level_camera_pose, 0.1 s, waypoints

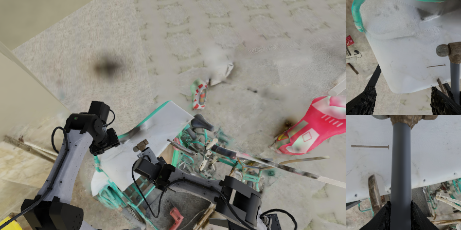R -106 877 207, -26 85 45, 80 -7 59, 19. L -274 748 249, -3 100 4, 89 1 45, 56. Camera 916, -2 88 47, 100 2 0
R474719302474585545580493559019 L432687312497600504589501545056

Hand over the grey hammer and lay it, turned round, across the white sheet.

R470713303469581550583497556000 L449695321497600505587500550053
